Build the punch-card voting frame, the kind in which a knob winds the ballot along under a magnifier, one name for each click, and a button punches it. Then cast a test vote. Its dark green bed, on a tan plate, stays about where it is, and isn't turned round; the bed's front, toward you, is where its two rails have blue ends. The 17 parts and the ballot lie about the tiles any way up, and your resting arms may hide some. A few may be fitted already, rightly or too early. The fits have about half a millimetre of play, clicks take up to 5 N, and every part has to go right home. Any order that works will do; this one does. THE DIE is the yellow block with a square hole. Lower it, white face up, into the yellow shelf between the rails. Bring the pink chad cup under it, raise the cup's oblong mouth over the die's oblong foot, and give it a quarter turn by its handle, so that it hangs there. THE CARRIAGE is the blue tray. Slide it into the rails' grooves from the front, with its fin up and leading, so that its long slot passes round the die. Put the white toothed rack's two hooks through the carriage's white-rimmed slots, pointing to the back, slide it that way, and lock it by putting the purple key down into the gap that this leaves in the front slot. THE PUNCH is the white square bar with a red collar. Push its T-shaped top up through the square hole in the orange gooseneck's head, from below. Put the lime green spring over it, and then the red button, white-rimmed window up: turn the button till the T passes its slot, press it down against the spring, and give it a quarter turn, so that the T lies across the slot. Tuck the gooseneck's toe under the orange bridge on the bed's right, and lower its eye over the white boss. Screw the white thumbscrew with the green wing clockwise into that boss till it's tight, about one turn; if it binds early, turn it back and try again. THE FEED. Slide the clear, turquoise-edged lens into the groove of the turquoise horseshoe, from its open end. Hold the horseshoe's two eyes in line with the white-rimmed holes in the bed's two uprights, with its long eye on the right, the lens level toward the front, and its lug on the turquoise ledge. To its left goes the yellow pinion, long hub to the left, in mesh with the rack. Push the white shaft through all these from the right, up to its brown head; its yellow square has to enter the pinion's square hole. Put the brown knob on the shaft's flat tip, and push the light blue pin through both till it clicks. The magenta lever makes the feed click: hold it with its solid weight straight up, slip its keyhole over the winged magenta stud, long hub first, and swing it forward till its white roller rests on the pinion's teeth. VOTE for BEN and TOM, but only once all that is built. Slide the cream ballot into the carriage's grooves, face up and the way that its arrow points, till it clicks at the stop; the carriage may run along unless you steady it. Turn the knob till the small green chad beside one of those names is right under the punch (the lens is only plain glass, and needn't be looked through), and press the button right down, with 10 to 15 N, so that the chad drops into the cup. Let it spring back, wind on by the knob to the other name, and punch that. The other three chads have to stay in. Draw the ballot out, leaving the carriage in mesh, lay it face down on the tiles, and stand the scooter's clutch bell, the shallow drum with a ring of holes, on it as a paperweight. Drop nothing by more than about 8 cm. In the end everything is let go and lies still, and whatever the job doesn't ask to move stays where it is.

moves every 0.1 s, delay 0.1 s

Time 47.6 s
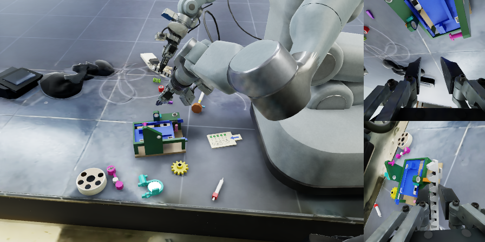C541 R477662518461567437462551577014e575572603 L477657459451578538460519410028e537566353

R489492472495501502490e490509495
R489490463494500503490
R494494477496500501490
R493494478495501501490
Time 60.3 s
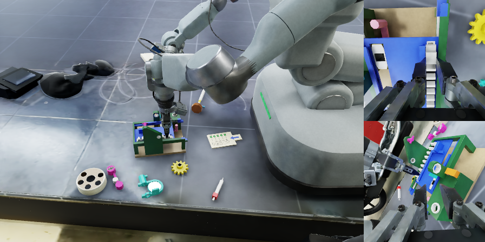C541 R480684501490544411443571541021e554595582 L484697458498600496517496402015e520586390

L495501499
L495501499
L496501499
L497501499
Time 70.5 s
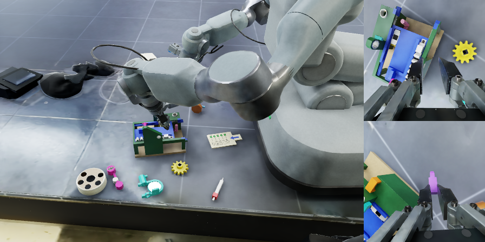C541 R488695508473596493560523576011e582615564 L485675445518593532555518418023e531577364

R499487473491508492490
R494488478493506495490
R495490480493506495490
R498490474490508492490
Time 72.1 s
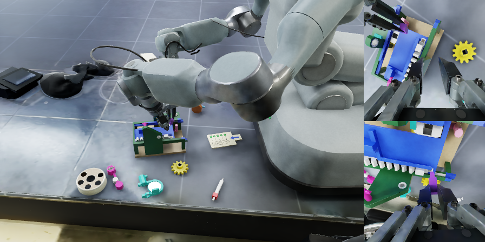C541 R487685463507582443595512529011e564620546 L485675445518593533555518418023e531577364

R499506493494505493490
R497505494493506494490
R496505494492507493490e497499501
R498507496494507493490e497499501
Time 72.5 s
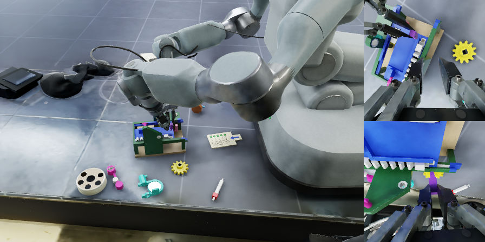C541 R487687460510574434598505521011e563620545 L485675445518593533555518418023e531577364

R498508501497504496490
R498506500498502499490
R498507500499502499490
R498506499499502499490
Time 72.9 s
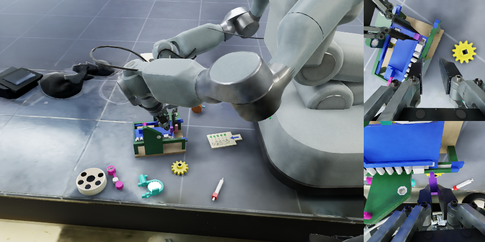C541 R487690459510572432599502517011e562620545 L485675445518593533555518418023e531577364

R498506500498501499490
R498503501
R497501502
R497498501
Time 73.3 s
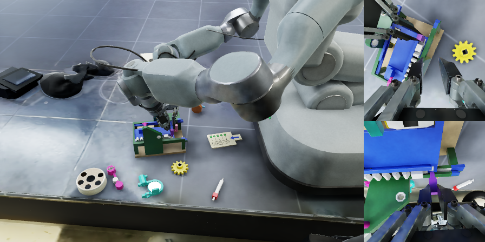C541 R487692459511571430599501516011e562620544 L485675445518593533555518418023e531577364

R497498501
R498498501
R498498501
R499499500
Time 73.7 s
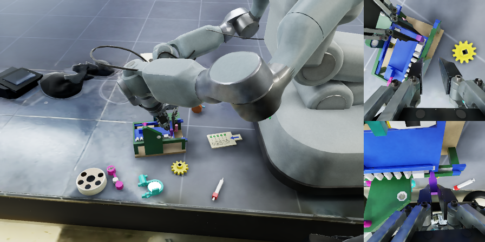C541 R486692459510571430599501516011e562620544 L485675445518593533555518418023e531577364

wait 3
R500502501
R500504501
R500506501
R500506500501500499490
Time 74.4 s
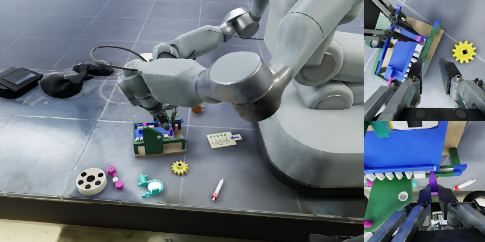C541 R486693460510571430599501516011e562620543 L485675445518593533555518418023e531577364

R501505499
R501504499
R500504500
R500504499
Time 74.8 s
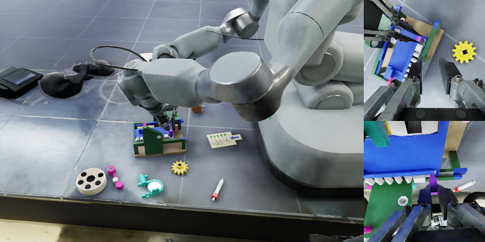C541 R486694460511571431599501516011e561620543 L485675445518593533555518418023e531577364

R500505499
R500505500
R500505500
R500505500
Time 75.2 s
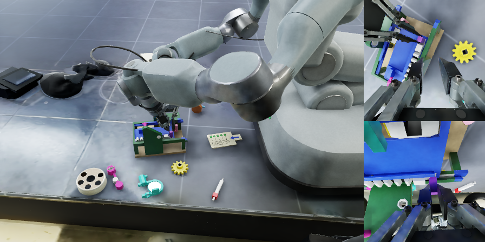C541 R486695459511571430599501516011e561620543 L485675445518593533555518418023e531577364

R500503500
R500502501
R500502501
R500502500
R500502500
R500502500
R500502500
R500502501
R500502501
R500502500
R500502500
R500502501
R500502501
R500502500501500500514
R500502500501500500509
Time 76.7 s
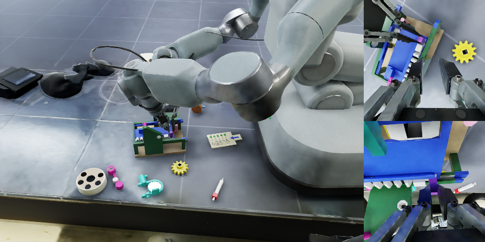C541 R486696459511571431599501516013e561620542 L485675445518593533555518418023e531577364

R500502500500500500507
hold
hold
hold
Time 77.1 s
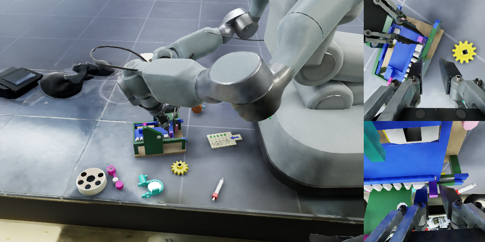C541 R486697459511571431599501516019e561620543 L485675445518593533555518418023e531577364

R499495503
R499492507
R498488512
R499486515
R500491509
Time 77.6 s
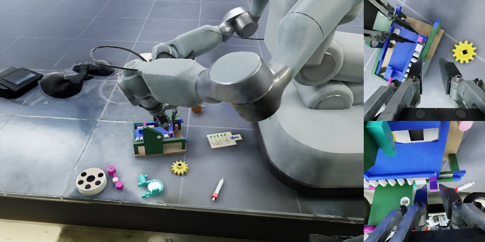C541 R485692463511571431599501516019e561620545 L485675445518593533555518418023e531577364

R501497503
R503500500
R502500500
R502500500
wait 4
L501496495498498500500
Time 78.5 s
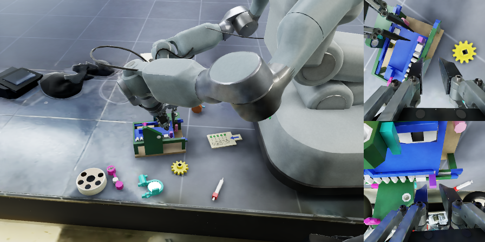C541 R485691464511571431599501516019e562619546 L485675445518593533555518418023e532576363

L502491490496495501500
L511496482494492502500
L520503477493491502500
L523507479494493501500
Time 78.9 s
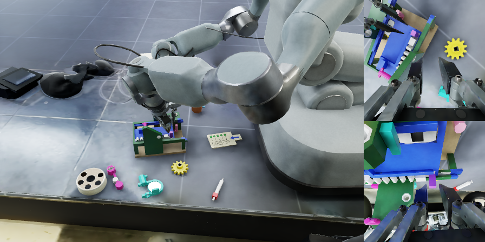C541 R485691464511571431599501516019e562619546 L489674438512596526564513424023e536574358

L524509482495494501500
L525512480495494502500
L528515478495495501500
L519510488498498500500
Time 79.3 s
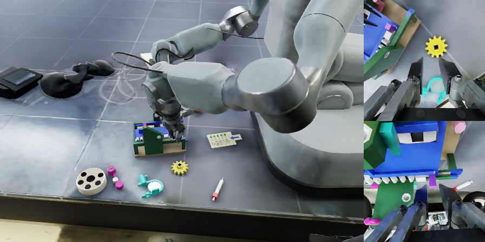C541 R485691464511571431599501516019e562619546 L498678430507598520571509430023e544573352

L518510487498497500506
L520513481496495501506
L528517477495495500500
L519510488498498500500
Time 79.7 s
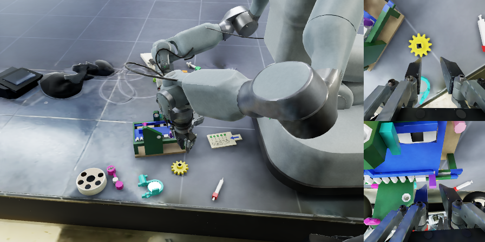C541 R485691464511571431599501516019e562619546 L506683423505599515575506435028e550573348

L518511487498498500500e515503494
L520514482496496501500e518503492
L527517478496494500500
L516510488498497500500
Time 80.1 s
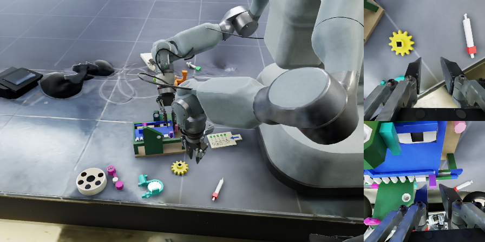C541 R485691464511571431599501516019e562619546 L514688416503599511579505439028e556573345

L517512487497497500500
L519516483496495502500
L528520477495494500500
L520512487497497500500
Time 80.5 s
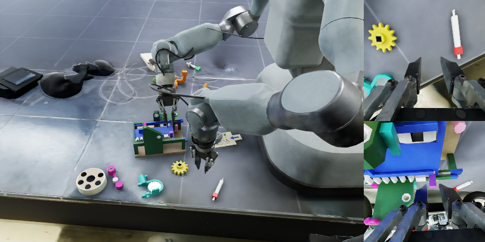C541 R485691464511571431599501516019e562619546 L522695409501600506583502445028e562573343

L515512490496496501500
L514514488496494501500
L517515488496495500500
L512513488496496500500
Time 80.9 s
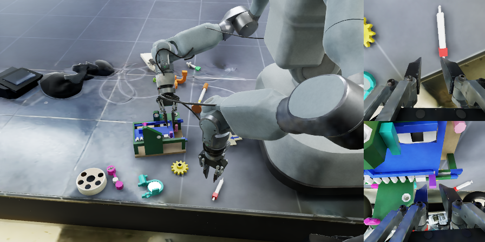C541 R485691464511571431599501516019e562619546 L527699405499600500587501451028e564573342

L510511491497497500500
L507508494498498500500
L505508496498498500500
L503508497
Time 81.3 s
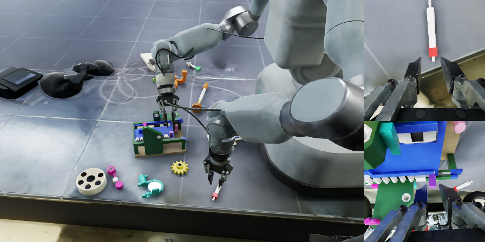C541 R485691464511571431599501516019e562619546 L529702403499600497589500454028e565575342

L503508497498498500500
L503508496498498500500
L503508498498499500500e505508503
L503508497498498501500e505508503
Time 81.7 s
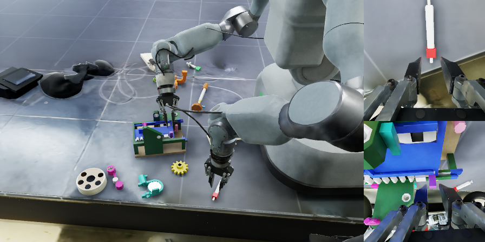C541 R485691464511571431599501516019e562619546 L531705402498600495590499456028e565577343

L501505499
L500502499
hold
hold
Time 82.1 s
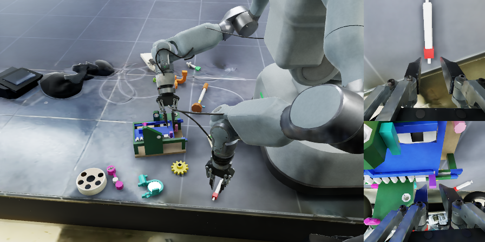C541 R485691464511571431599501516019e562619546 L531706402498600494591499458028e566578344

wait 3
L499506500499498498500
L498512501498496497500
L496508500499497499500
L498507498
L500508497
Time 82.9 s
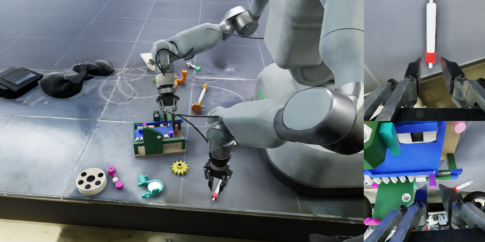C541 R485691464511571431599501516019e562619546 L530710402500600493592497461028e564581346

L501509499
L500508500
L501508500
L501506499e505506502
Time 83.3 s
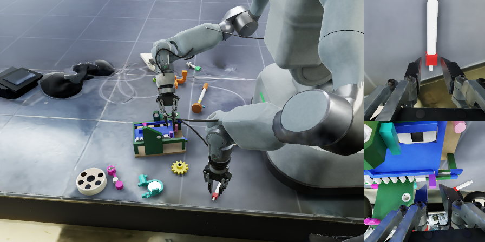C541 R485691464511571431599501516019e562619546 L530713402500600493592497461028e565583347

L501505499e506506502
L500505500
L500503500500500500472
L500501499500501500472
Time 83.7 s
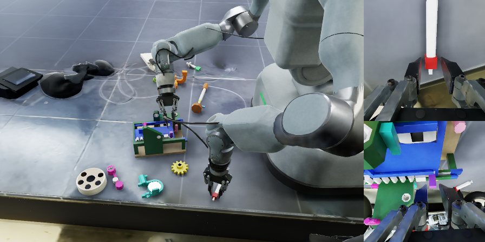C541 R485691464511571431599501516019e562619546 L531715402501600493592496461017e565584348

L499500500500501500484
L499500499500500500485
L499500499500500500485
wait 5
R500491506502500502500 L499494501502499500490
R500482512503501503500 L498487502505499500490
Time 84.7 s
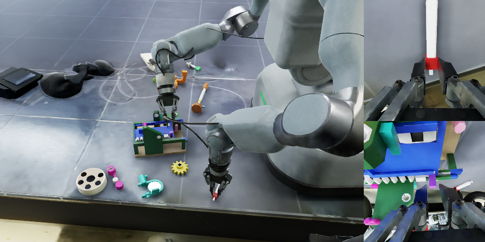C541 R486689466510573432599501516019e563619548 L530713402501600495592497461017e567582346

R501472513503501505500 L497484507509498500490
R503466512504500505500 L496484511512498500490
R503464511504500505500 L496484510512498500490
R500476505502500504500 L498490506507498500490
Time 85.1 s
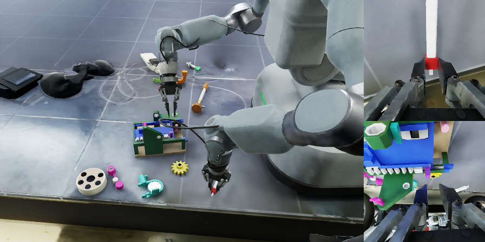C541 R487678471505577436599506515019e567618554 L528708404501600509593502464017e569578343

R502478505502500503500 L496490510507498500490
R505471508503500503500 L496486516511498500490
R504464510503500505500 L492483514512498501490
R502477505501500503500 L496489509507499500490
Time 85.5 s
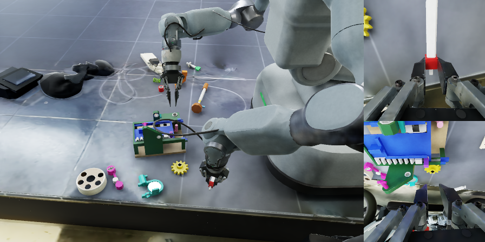C541 R488667474502579439598509515019e570616559 L526703408500597523594508468017e572575341

R504470506502500503500 L492484516510498500490
R508456511504501504500 L488475527516497499490
R506444512504501507505 L480470528517496500490
R508445511504500507505e495482529 L478470531517496500490
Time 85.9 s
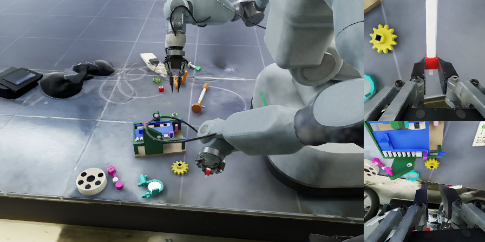C541 R492652478497582443598513514021e570613566 L521694417499591541596513474017e573573340

R508449508507500508500e489478531 L477469533517496501490
R506452505509501510500 L476468535518496501490
R504476494505500508500 L480472533516497500490
R500501489503499505500e494493507 L482478527513497500490e500512505
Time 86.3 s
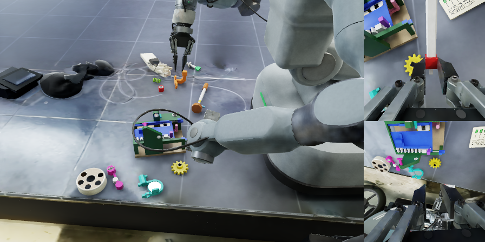C541 R494636479486586451596523514024e567607574 L511681431495576564597519484017e572574341

R500514489502500502500e494495505 L485480525511498500490e501513506
R499508496 L486481526512497500490
R499503499 L486480528513497500490
R498501501 L488483525512498499490
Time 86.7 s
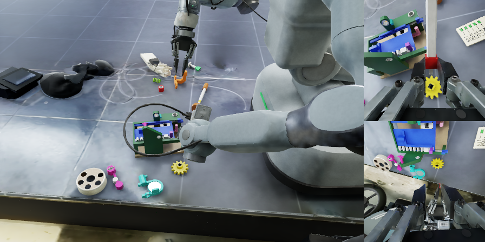C541 R494639477485587452596524515024e566606575 L505673442492564577597522492017e571579343

R498501501 L487483526512498500490
R498501501e496495505 L486483527514497500490
R498501501e496494506 L489486522511497500490
L490490522512497499490
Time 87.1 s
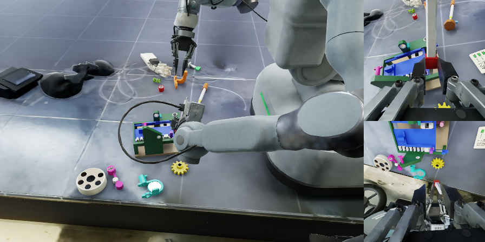C541 R494639478485587452596524514024e565605576 L500668450489551585597523499017e569584346

L489487527515497500490
L493494520510498500490
L495497515509498499490
L494496516510498499490
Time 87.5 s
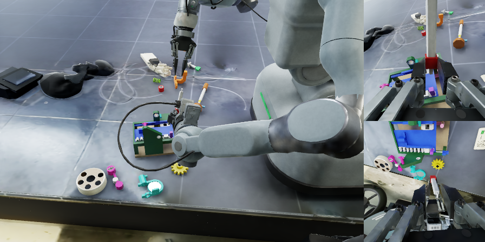C541 R494639477485587452596524514024e565605576 L496664459486535593597523506017e568590351

L497499516509498499490e503520516
L497499512507498500490e506518514
L498500510505499500490
L499500509
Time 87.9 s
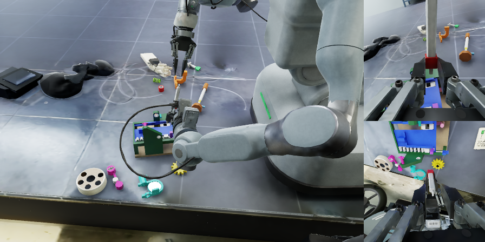C541 R494639477485587452596524514024e565605577 L494664464484526595597522511017e569596356

L499500509502500500490
L499499509502500500490
L499499509502499500490
L499499509502499500490e505510509
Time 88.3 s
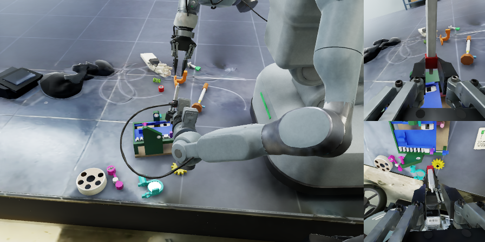C541 R494639477485587452596524514024e565604577 L493664467483523596597522512017e568599358

L501500506e506510508
L501499502
hold
L502500502
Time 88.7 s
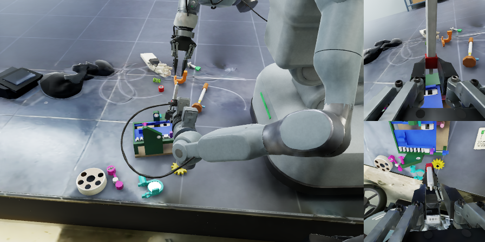C541 R494639477485587452596524514024e564604577 L493664468482522596597521513017e570601360

L502500502
L502499502
L501499502
L501499502
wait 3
R499504495503499500500
R499508491505498500500
R499512488503498500500
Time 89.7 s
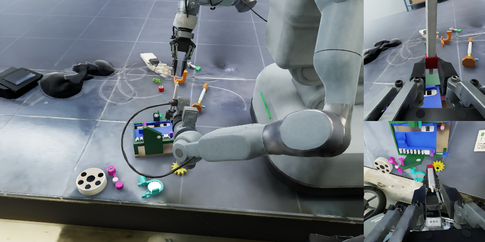C541 R493641476485588456596524516024e563605575 L493664469483522596597521513016e570601360

R498517490
R498519491
R499519491e499504494
R499519491e499504494
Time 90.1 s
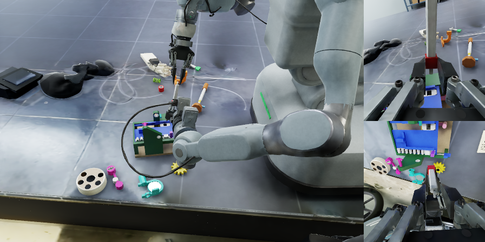C541 R492649472485589456596524517024e561607572 L493664469483522596597521513016e570601360

R499517492
R499512494
R500510495
R500508495
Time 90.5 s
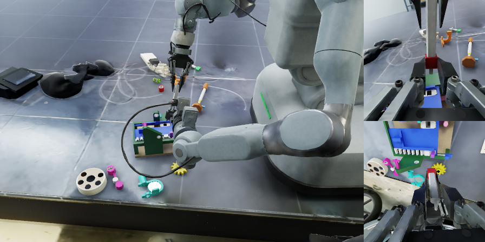C541 R491653469485589456596524517024e561608570 L493664469483522596597521513016e570601360

R501508495
R500508496
R500508496
R500507496
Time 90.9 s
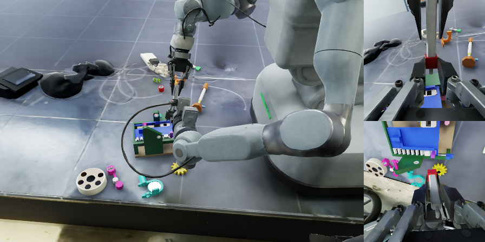C541 R491656468485589456596524517024e561609569 L493664469483522596597521513016e570601360

R500506496
R501504498500500499476
R501502499500500499476
R501500499500500500486
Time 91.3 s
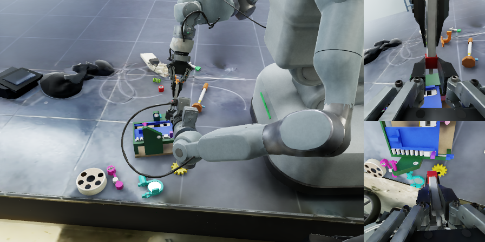C541 R491657467486589456596523517012e561610568 L493664469483522596597521513016e570601360

R501500499500500500489
R500500499500500500489
R500500499500500500489
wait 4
L500499500500500500514
L500499500500500500509
L500500500501500500507
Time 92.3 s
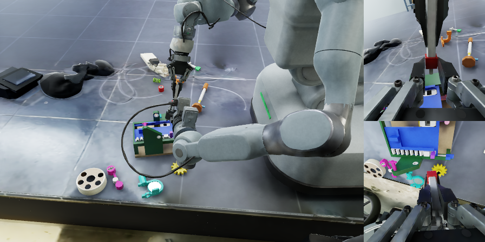C541 R491657467486589456596523517012e561610568 L493664469483522596597521512025e570601360

L499501498
L499503498
L499501499
L500500493
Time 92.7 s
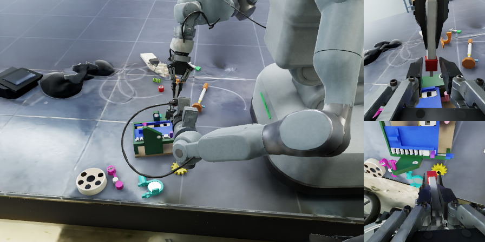C541 R491657467486589456596523517012e561610568 L493664468483522596597521513025e570600360

L502498487
L503498484
L503496486
L502496489
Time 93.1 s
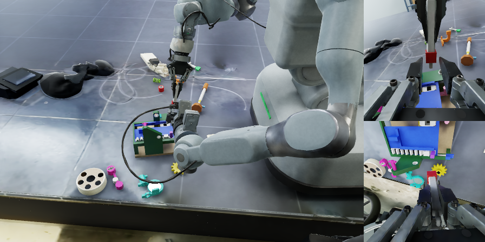C541 R491657467486589457596523517012e561610568 L494663462483522596597521513025e572599358

L501497491e509502500
L502497493e510504501
L501497494
L501497494
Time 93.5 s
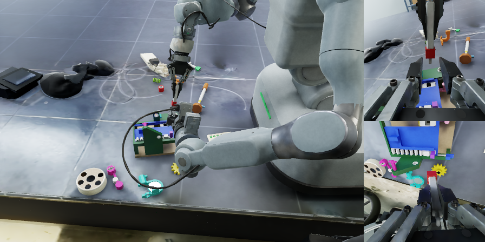C541 R491657467486589457596523517012e561610568 L495663460483522596597521513025e574599357

L501497493
L501498495
L501498498e505503502
Le505504503
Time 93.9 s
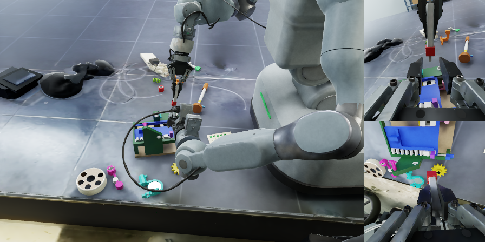C541 R491657467486589457596523517012e561610568 L495662457483522596597521513025e575598356

hold
hold
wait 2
R500495505501501499490 L502500494497499500500
R500491509502503497490 L503501487495497500500
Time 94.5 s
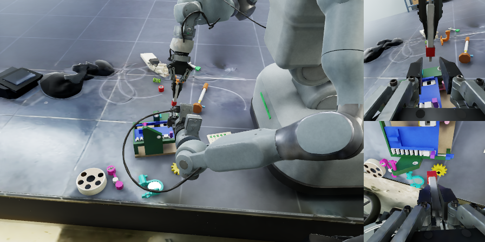C541 R491657468487589457596522516012e560609568 L496662457482523596597521513025e577598356

R492504512504506495490 L504511488491493500500
R486520513506507494490 L506521495488491500500
R489523510505506494490 L508515501492494500500
R490525508504505495490 L506518505493495501500e514505504
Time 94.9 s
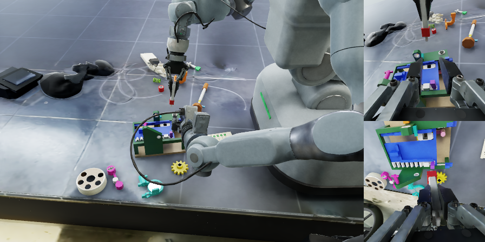C541 R487662473490593464599514509012e556609566 L498668454473536589595523520025e582596353

R488530508504505495490 L504529507491493501500e514510508
R488531508504505495490 L506529511492493499500
R489529507503505496490 L505523509492494499500
R492527505503504496490 L504518508493494500500
